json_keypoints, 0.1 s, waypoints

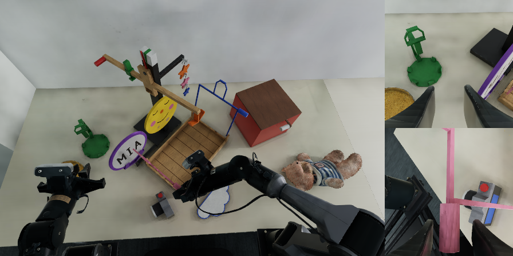R 157 15 210, -6 74 -67, 55 -54 -64, 34. L 226 296 270, 83 1 -56, 0 -100 -1, 24. Camera -3 4 895, 48 -5 -88, -7 -100 2
{"right": {"points": [163.8, -73.7, 290.0, 141.6, 29.6, 226.9, 171.6, 0.4, 192.2]}, "left": {"points": [127.0, 295.3, 337.4, 226.2, 274.0, 269.6, 226.1, 318.3, 270.0]}}

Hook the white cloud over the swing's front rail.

{"right": {"points": [162.2, -94.0, 309.7, 138.6, 10.8, 248.5, 171.7, -20.7, 210.6]}, "left": {"points": [127.3, 293.6, 337.8, 226.4, 273.3, 269.6, 226.3, 317.1, 270.4]}}
